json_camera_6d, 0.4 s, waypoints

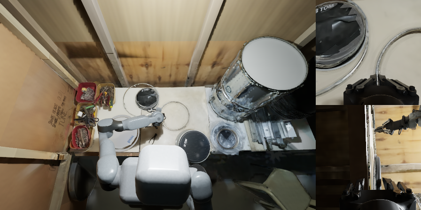R 235 435 1301, -7 -91 41, -1 -41 -91, 46. L 17 75 1430, 7 -9 99, 99 13 -6, 6. Camera 1381, -1 -35 -94
{"right": {"position": [0.235, 0.435, 1.301], "rotation": [-0.998, 0.064, -0.021, -0.008, -0.410, -0.912], "gripper": 0.046}, "left": {"position": [0.017, 0.075, 1.430], "rotation": [0.120, -0.988, -0.097, 0.990, 0.125, -0.057], "gripper": 0.006}}

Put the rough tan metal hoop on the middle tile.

{"right": {"position": [0.236, 0.432, 1.301], "rotation": [-0.998, 0.067, -0.020, -0.009, -0.405, -0.914], "gripper": 0.047}, "left": {"position": [0.017, 0.077, 1.431], "rotation": [0.123, -0.989, -0.087, 0.990, 0.128, -0.059], "gripper": 0.000}}
